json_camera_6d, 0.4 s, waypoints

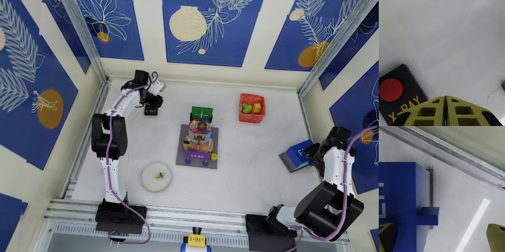R 537 160 880, 31 36 88, 38 80 -47, 80. L -150 -117 1046, 37 9 92, 82 43 -37, 0. Camera 946, 2 -52 -85
{"right": {"position": [0.537, 0.160, 0.880], "rotation": [0.870, -0.481, -0.112, 0.381, 0.798, -0.468], "gripper": 0.080}, "left": {"position": [-0.150, -0.117, 1.046], "rotation": [0.431, -0.898, -0.086, 0.822, 0.430, -0.374], "gripper": 0.000}}

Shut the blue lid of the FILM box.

{"right": {"position": [0.542, 0.168, 0.880], "rotation": [0.868, -0.482, -0.121, 0.375, 0.795, -0.477], "gripper": 0.080}, "left": {"position": [-0.193, -0.134, 1.066], "rotation": [0.246, -0.969, 0.032, 0.955, 0.237, -0.177], "gripper": 0.000}}
